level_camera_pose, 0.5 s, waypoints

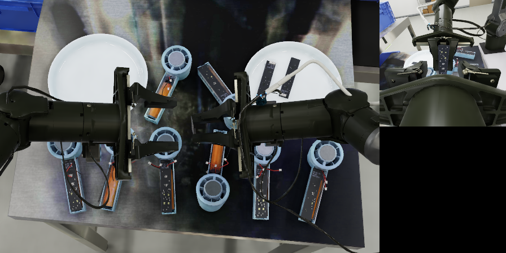R 24 696 256, -94 33 3, -4 -19 98, 19. L -27 655 248, 94 33 10, 4 18 -98, 54. Camera 859, 1 94 35, 100 -1 0
R506674314406533503496481598019 L493664312594533510504518402054

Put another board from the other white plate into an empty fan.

R506674314405533503496482598015 L494660312596527511506518402054
